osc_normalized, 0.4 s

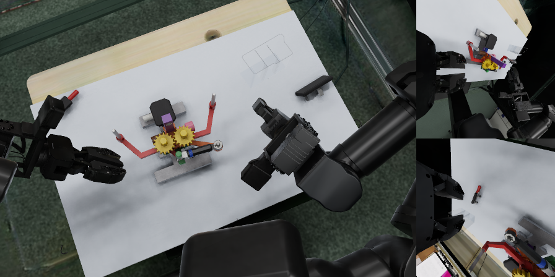R 374 -243 113, 52 -22 -82, 76 55 34, 48. L 378 142 165, -32 -72 -62, -86 -5 51, 14. Camera 131 40 1046, 25 -12 -96, -39 -92 1

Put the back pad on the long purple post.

[0.032, -0.322, -0.075, 0.082, -0.071, -0.256, -0.17, 0.000, 0.000, 0.000, 0.000, 0.000, 0.000, 0.62]
